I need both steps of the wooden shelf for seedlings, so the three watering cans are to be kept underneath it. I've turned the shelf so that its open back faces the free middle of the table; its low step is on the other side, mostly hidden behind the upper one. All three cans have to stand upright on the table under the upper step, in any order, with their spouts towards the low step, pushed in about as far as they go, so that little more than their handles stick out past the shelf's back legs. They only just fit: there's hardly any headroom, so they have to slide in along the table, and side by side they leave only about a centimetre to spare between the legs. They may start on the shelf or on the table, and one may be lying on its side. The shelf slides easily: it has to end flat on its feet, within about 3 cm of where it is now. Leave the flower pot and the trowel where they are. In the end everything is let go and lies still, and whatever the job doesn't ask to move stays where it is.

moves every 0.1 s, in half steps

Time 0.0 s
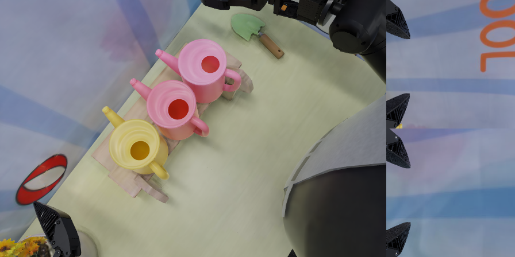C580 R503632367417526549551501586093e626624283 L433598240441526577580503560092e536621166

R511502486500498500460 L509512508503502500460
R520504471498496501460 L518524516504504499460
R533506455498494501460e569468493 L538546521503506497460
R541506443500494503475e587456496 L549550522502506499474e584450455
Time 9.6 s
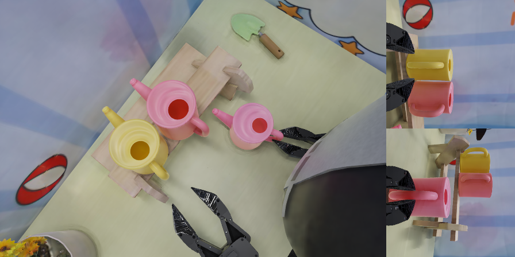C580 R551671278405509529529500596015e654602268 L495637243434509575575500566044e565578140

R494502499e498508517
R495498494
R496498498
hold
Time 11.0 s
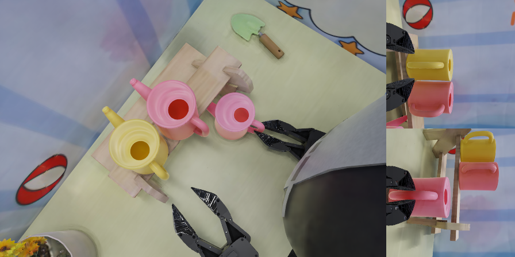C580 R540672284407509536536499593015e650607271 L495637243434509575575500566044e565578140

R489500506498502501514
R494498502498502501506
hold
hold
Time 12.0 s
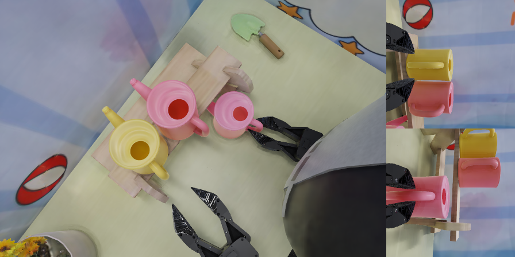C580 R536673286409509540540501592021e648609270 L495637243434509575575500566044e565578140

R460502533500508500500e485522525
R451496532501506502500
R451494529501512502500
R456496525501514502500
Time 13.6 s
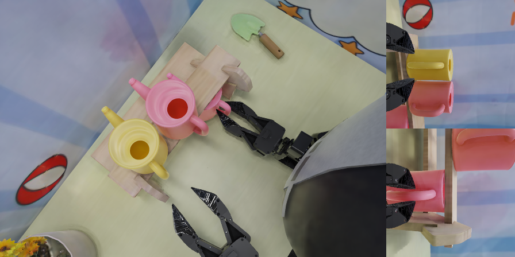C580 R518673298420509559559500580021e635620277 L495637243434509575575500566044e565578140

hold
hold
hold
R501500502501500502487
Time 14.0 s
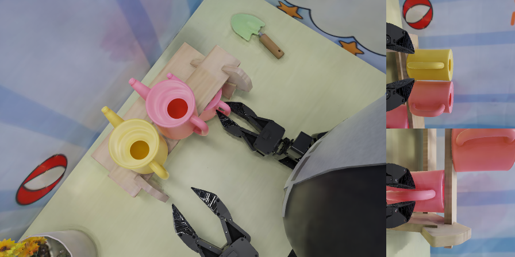C580 R518673298420509559559500580019e635620277 L495637243434509575575500566044e565578140

R501500502501500502487
R500502500500500500491
R500502500500500500493
R500502500500500500493
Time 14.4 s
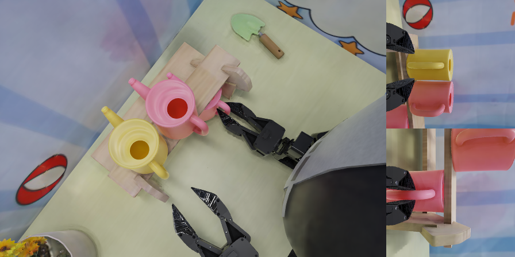C580 R518673298420508559559500580015e634620277 L495637243434509575575500566044e565578140

R500502500499500498494
R504502502499502498490
R507500505500506500490
R507502505500508500490
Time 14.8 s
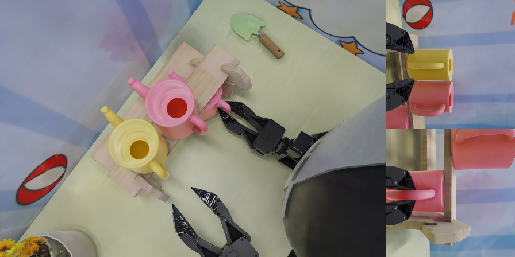C580 R518673299421509561561500579014e634620277 L495637243434509575575500566044e565578140

R505502503500508500490e493506513
R506502501500504500517e497504518
R499500496500498500517
R500502497500498500514
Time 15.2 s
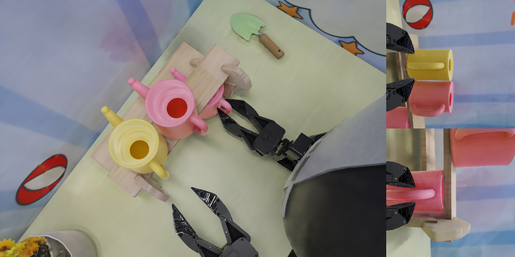C580 R519672299423508563564500577027e633621278 L495637243434509575575500566044e565578140

R502502499500500500505
hold
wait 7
R509500492500494500500 L489502512500498500500
R520500484500488500500 L479504522
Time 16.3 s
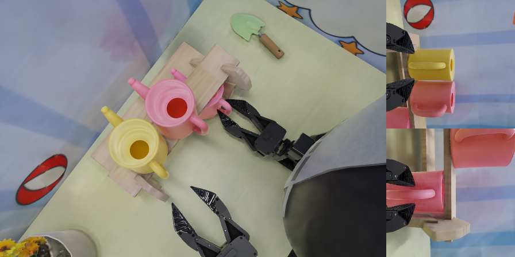C580 R520672298422508562562500579029e635620280 L494638245434510574575500566044e565579140

R542500476500478497500 L465498539
R557496472500472497500 L457498548503498500500e475550507
R568492486499470496500 L458496544e471546505
R564490497496472495500 L472496535
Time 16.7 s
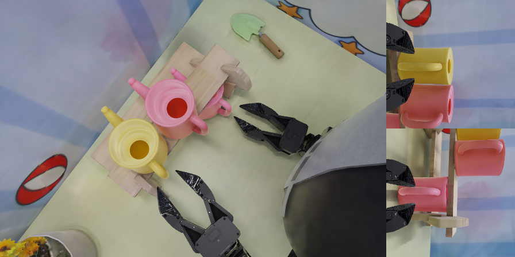C580 R531671294411510545545500589029e646614289 L487639252433510574574500567044e561587142

R554490503497478497500 L479496525
R542492502500482497500 L484496518
R535492502500486497500 L489498514
R525496503499490498500 L492498509e482510497
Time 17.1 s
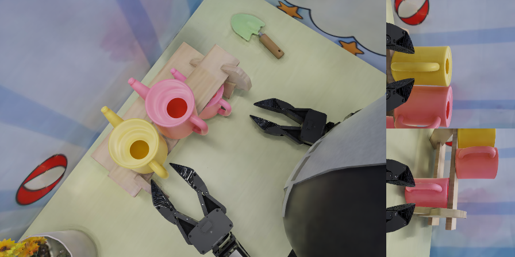C580 R539670295407512534535500594029e652608298 L484639255433509574574500567044e560590143

R511498501 L497498505501500502460e483506495
L501498504501500502460
L500498503500500500466
L498498501500500500485
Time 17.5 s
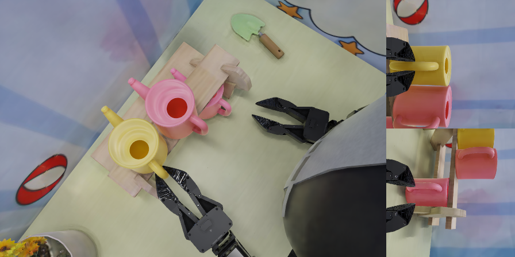C580 R540669295406512533533500594029e653607299 L484638256433509574574500567014e558591142

L498500501500500500487
L498500501500500500486
L498498501500500500486
L497490500
L499484498
L499480498
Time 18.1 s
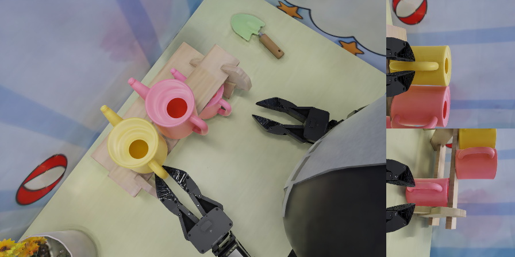C580 R540669295406512533533500594029e653607299 L484637256433509574574500567014e558590142

L498488501
L497488500
L497486500
L497484500
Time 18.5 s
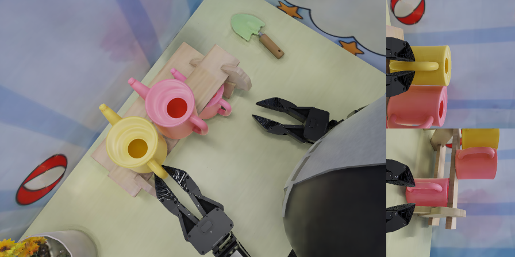C580 R540669295406512533533500594029e653607299 L484635256433509574574500567014e558588141

L497486500
L497488500
L497494500
hold
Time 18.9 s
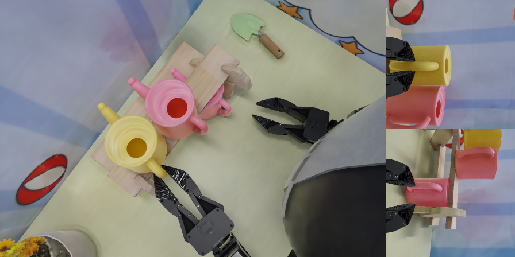C580 R540669295406512533533500594029e653607299 L484633256433509574574500567014e559587140

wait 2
R497498500500502500500 L508486488
R494498499500506500500 L519476479
R490498498500510500500 L537472470
R486496496500512500500 L549472463
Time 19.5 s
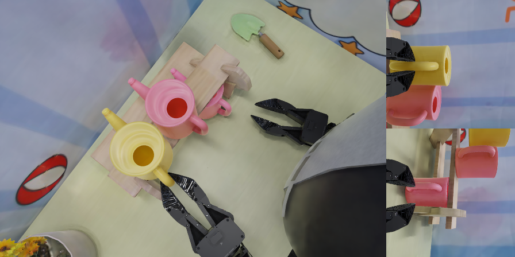C580 R539669295408512537537500593029e653608297 L489628251433508574574500567014e560580138

R489496499500510500500 L543482468
R490496500500512500500 L546492471
R488498502500514500500 L556496467500498500490
R487496497498510501500 L553506470
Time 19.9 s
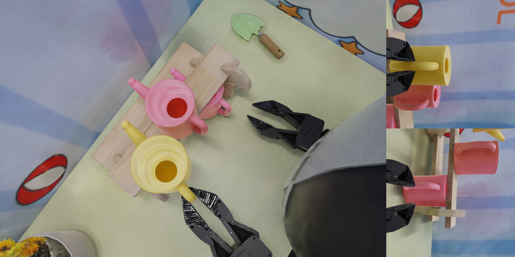C580 R537669294411512544545500590029e651609292 L499626245433508573574501568014e564570137

R492496499500508500500 L554512474
R494498499500506500500 L561514474
R494498499501504502500 L555518476
R496498501 L553524480
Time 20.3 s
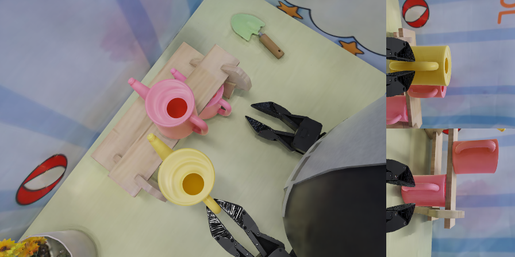C580 R536669294413512547547500588029e651610290 L510628240433508573574501568014e567567138

L559526481
R497498503 L553526483e500508503
R497500503 L548532487e492518499
R497500503 L555538489502506499490
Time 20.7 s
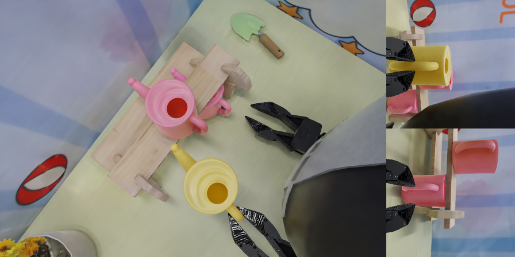C580 R536668294413512547548500588029e651610289 L521634236433508573574500568014e568569139

L549536491500506497490
L542542494500506500490
L543550499500506500490
L536548499500506500490
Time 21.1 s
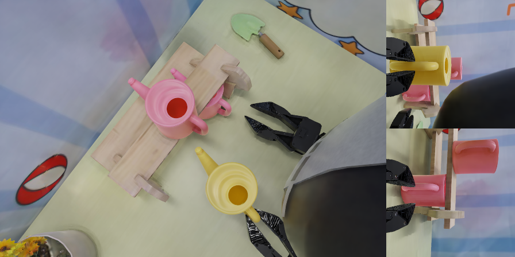C580 R535669294413512547548500588029e650610289 L530643235436509577577500564014e567576141

L526550507502508499490e482550507
L521562514500508500490e474562509
L518552516500508500490
L506550523502508499490
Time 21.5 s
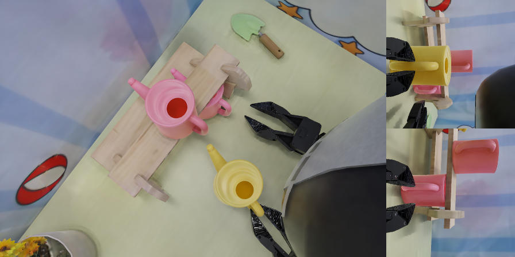C580 R535669294413512547548500588029e650610289 L534654237440509580580500560014e564586143

L496558529502508499490
L494550528501508502490
L490538529
L484532528
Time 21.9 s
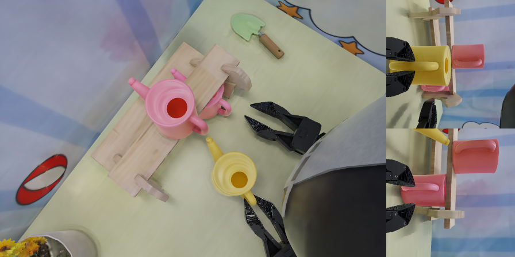C580 R535669294413512547548500588029e650610289 L532664242443509582582500557014e561595147

L481528528
L488522523
L491518520
L497510513e483516504
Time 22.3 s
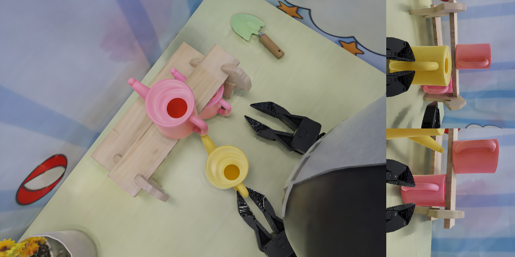C580 R535669294413512547548500588029e650610289 L529668246443509582582500557014e559600150

L496506511e481514502
L497506513502500499490
L494506512
L496506511
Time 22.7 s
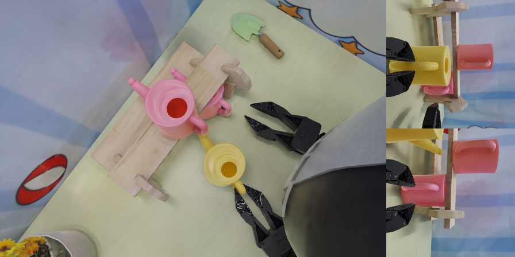C580 R535669294413512547548500588029e650610289 L528669247443509581582500558014e557602150

L493506511
L494508512500498500490
L496506511
L499502506e487508500
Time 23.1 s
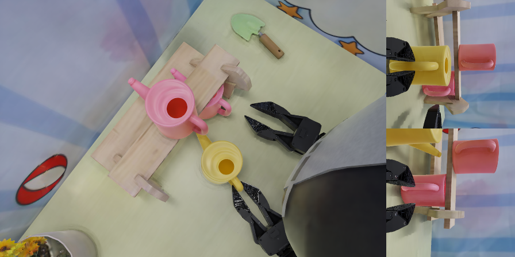C580 R535669294413512547548500588029e650610289 L527671249442509581581500559014e557603152

Le485506497
L503498503
L501498504
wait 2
L494500512
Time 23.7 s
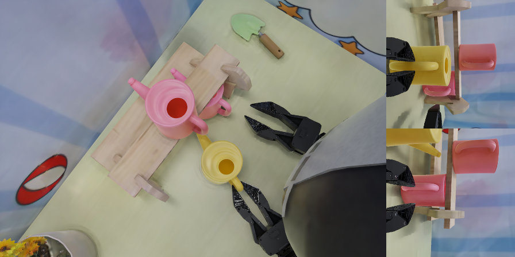C580 R535669294413512547548500588029e650610289 L526671249442509581581500558014e555604152

L489502522500498500490
L482500535501494502490
L478500543503492500490
L477500542503492500490
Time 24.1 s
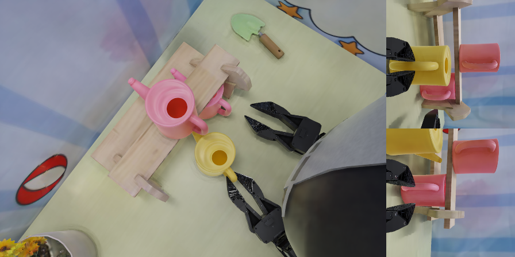C580 R535669294413512547548500588029e650610289 L523672255438509578579500562014e556607155

L479502538e490518516
L486502530502496499490e483516508
L492498522
L500498513500500500514
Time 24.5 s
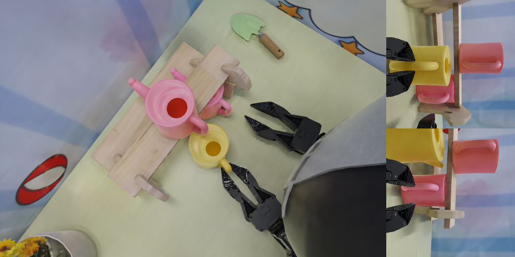C580 R535669294413512547548500588029e650610289 L520673260437509577577500564014e555609157

L498498504500500500506
hold
hold
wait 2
L497500505
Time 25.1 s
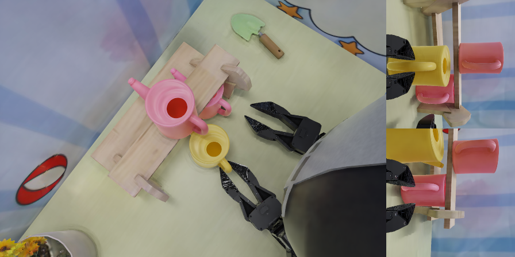C580 R535669294413512547548500588029e650610289 L520673260437509577577500564020e554610157

L495500509
L482502519
L473502527500496500500e482516509
L462498533501492502500e481520515
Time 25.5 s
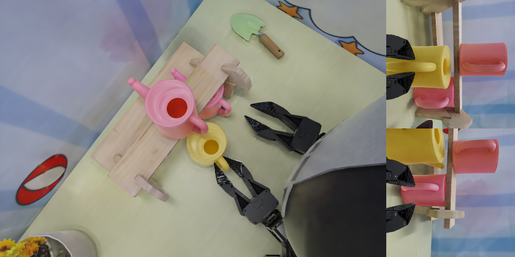C580 R535669294413512547548500588029e650610289 L515673264435509575576500565020e553612159

L462496539501492502500
L458498537500488500500
L462496533502486499500
L470496524501486502500
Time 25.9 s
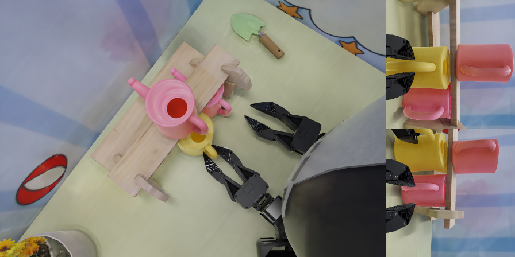C580 R535669294413512547548500588029e650610289 L508673271429509570570500571020e553615163

L477498519501488502500e484518521
L480502516500490500500e477518516
L487500519500494500500
L490500513500492500500
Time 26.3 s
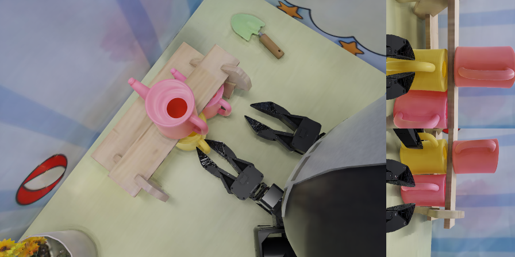C580 R535669294413512547548500588029e650610289 L504673274424509565565500576020e551618167

L490500510500492500500
L492500509e475512507
L491500508500496500500e468514505
L493498513501496502500
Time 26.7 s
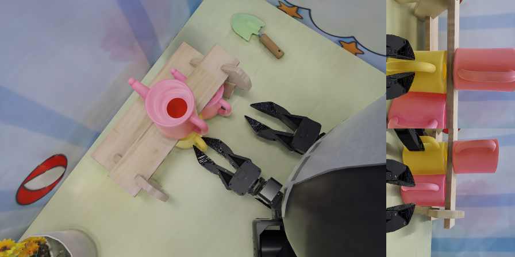C580 R535669294413512547548500588029e650610289 L502673275422509561562500579020e548620169

L494498512
L498500507
Le490504503
Le491504502
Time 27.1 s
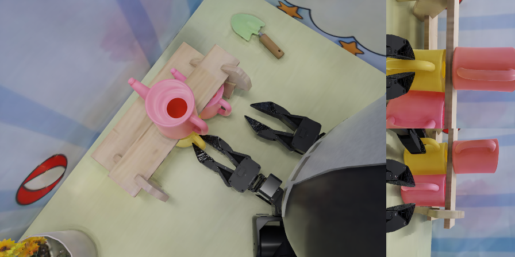C580 R535669294413512547548500588029e650610289 L502673276421508560561499580020e548620170

hold
hold
hold
L509500492498506501513
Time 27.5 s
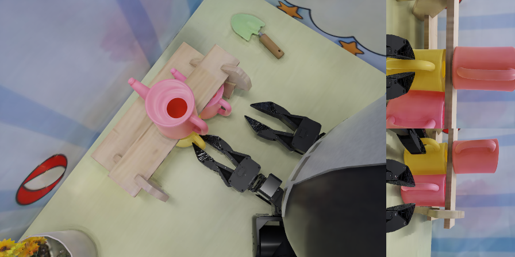C580 R535669294413512547548500588029e650610289 L502673276421508561561500579021e547620169

L520500484498512501513
L533492468500522500510
L540482460500530500500
L524454460501532502500
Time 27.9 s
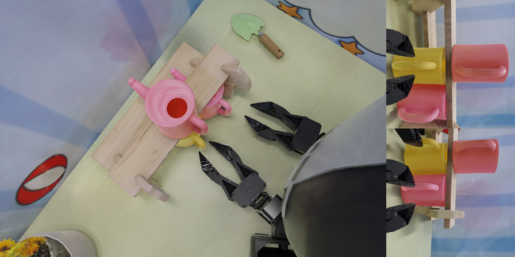C580 R535669294413512547548500588029e650610289 L508669270433508574574500567032e541615159

L509426467504532505500
L501408479505532503500
L496406485506532501500
L501400492506532501500
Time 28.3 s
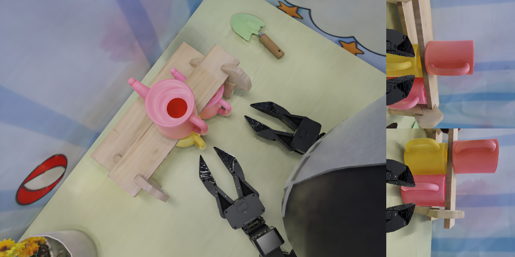C580 R535669294413512547548500588029e650610289 L509652267452504587587499548032e526603144

L506404495501530502500
L510424500498524501500
L510442500496518501500
L507472499497510500500
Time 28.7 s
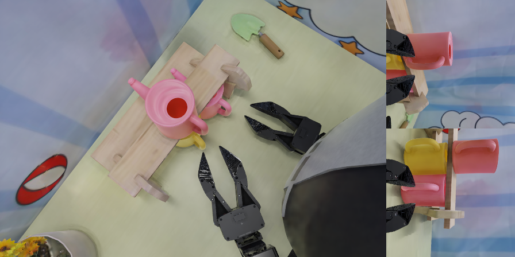C580 R535669294413512547548500588029e650610289 L510638266466505594594500535032e513592137

L503488500e501492494
Le510500497
hold
hold
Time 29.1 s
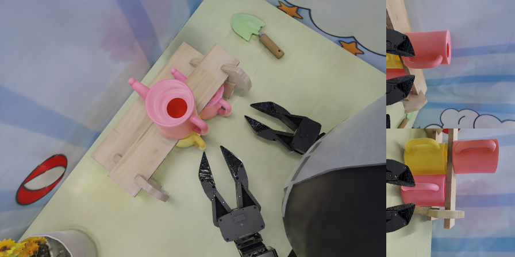C580 R535669294413512547548500588029e650610289 L510637266467505594594500533032e513592137

hold
L492502519
L486502540
L479498553
L482496551
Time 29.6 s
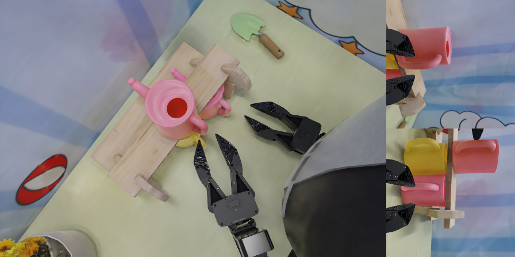C580 R535669294413512547548500588029e650610289 L508638274467506594594500533032e515596139

L484496541
L488498530
L492498525
L497498515
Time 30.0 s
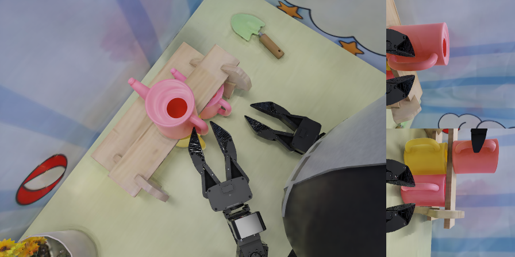C580 R535669294413512547548500588029e650610289 L505638280466505594594500534032e516600142

L499498506501498502467
L501500502500500500467
L500502500500500500477
L500502500500500500486
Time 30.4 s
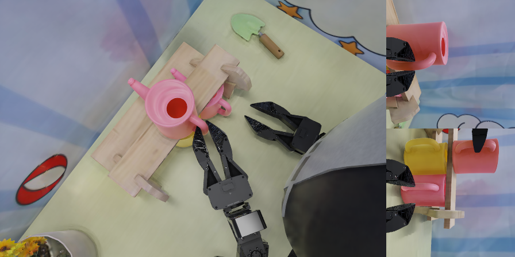C580 R535669294413512547548500588029e650610289 L505638280466505594594500534014e516600142

L500502500500500500487
L500500500500500500486
L500492500
L500482500
L500474500
L498472501
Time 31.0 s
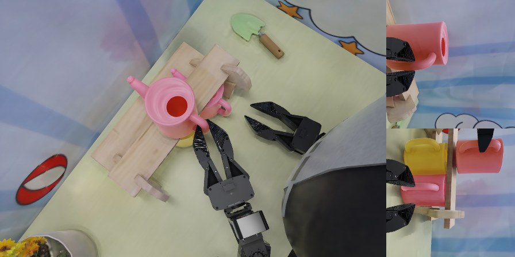C580 R535669294413512547548500588029e650610289 L506635280466505594594499534014e515599142

L498484501
L499494498e507496497
hold
hold
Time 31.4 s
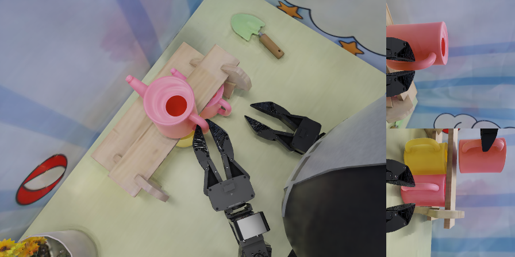C580 R535669294413512547548500588029e650610289 L505634280466505594594499534014e515598141

hold
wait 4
L507498484500504500490
L516496466500510500490
L527500447498512501490
